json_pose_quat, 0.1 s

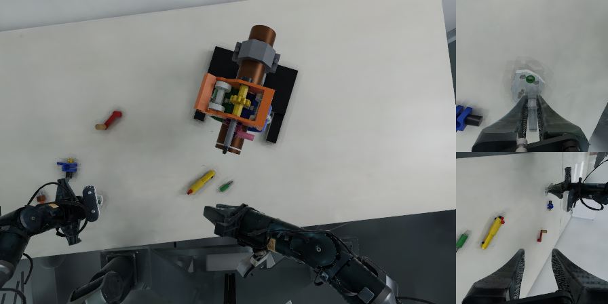R 180 22 192, 22 82 -53, 10 53 85, 36. L 181 394 47, -3 4 -100, -99 -17 2, 13. Camera 296 -17 696, 2 1 -100, -5 -100 -1
{"right": {"position": [0.180, 0.022, 0.192], "rotation": [0.074, 0.096, 0.870, 0.478], "gripper": 0.036}, "left": {"position": [0.181, 0.394, 0.047], "rotation": [0.005, -0.765, 0.644, 0.024], "gripper": 0.013}}

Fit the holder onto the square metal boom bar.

{"right": {"position": [0.170, 0.022, 0.162], "rotation": [0.056, 0.066, 0.890, 0.448]}, "left": {"position": [0.184, 0.382, 0.050], "rotation": [-0.003, -0.799, 0.601, 0.008], "gripper": 0.000}}
